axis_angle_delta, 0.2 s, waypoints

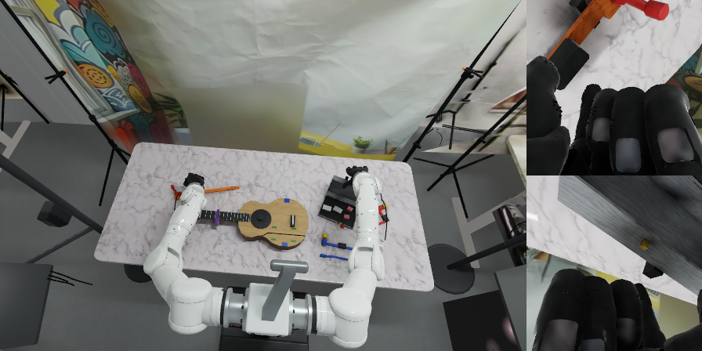R 642 -378 154, 4 35 -94, -93 34 9, 65, tips -7 -112 216, 12 -187 210, 12 -122 113, 25 -126 115, 25 -115 98. L 587 416 71, -6 21 -98, 97 26 0, 37, tips -20 144 193, -8 182 197, -9 130 109, -4 126 98, 9 126 85. Camera -80 13 1416, 50 3 -87, 7 -100 0

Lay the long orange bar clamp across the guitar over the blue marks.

right position: 0.0 0.0 0.0; rotation: -0.04 0.22 -0.97 0.1; gripper: 6.8; thumb: 0.1 -0.1 0.0; index: 0.0 0.0 0.0
left position: -0.1 0.0 -1.3; gripper: 3.6; thumb: 0.0 0.0 0.0
